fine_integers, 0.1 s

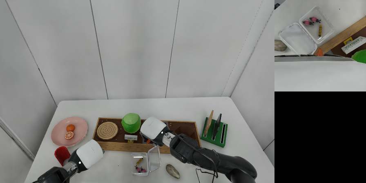R 426 -23 146, -2 17 -99, 62 78 12, 13, tips -57 135 171, -52 171 165, -41 122 106, -58 127 97, -85 124 93. L 368 238 109, 41 26 -87, 61 -79 5, 76, tips -4 105 190, -5 201 181, 5 124 115, 24 129 113, 45 130 116. Camera 13 36 834, 74 -1 -68, -2 -100 -1
42609,-2285,14639,-9919,-28915,-2317,1300,-5740,13535,17118,-5217,17082,16468,-4070,12206,10577,-5837,12672,9704,-8520,12378,9265,36825,23771,10904,-27728,-9569,-7469,7600,-378,10453,18950,-532,20102,18065,469,12374,11468,2351,12948,11268,4459,13001,11631

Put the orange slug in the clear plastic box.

40723,801,11631,-10768,-27622,-3390,268,-5744,13524,17122,-5226,17124,16478,-4070,12206,10577,-5837,12672,9704,-8519,12378,9264,36527,27655,10467,-26715,-9548,-8487,8240,-378,10453,18950,-532,20101,18065,469,12374,11468,2351,12948,11268,4459,13001,11631
